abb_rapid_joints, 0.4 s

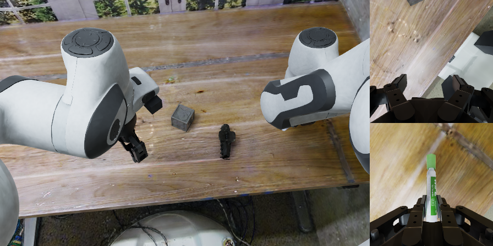R joints -27 10 12 -142 -21 153 14, 460 -384 94, 0 -13 -99, -82 -56 8, 16. L joints -3 -20 -25 -150 -11 132 -8, 366 62 232, 1 -1 -100, -83 -56 -1, 74. Camera 30 -29 892, 49 -6 -87, -12 -99 0
T_ROB_R: MoveAbsJ [-26.8,10.1,11.8,-142.4,-21.2,152.8,13.8], vmax, fine, tool0;
T_ROB_R: g_MoveTo 16.1;
T_ROB_L: MoveAbsJ [-3.0,-19.6,-24.6,-149.7,-10.6,131.9,-8.4], vmax, fine, tool0;
T_ROB_L: g_MoveTo 74.1;

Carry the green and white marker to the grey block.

T_ROB_R: MoveAbsJ [-36.6,13.9,19.8,-133.1,-3.4,145.2,-31.7], vmax, fine, tool0;
T_ROB_R: g_MoveTo 0.0;
T_ROB_L: MoveAbsJ [-1.2,1.6,-36.3,-138.5,1.7,139.8,-46.8], vmax, fine, tool0;
T_ROB_L: g_MoveTo 67.4;
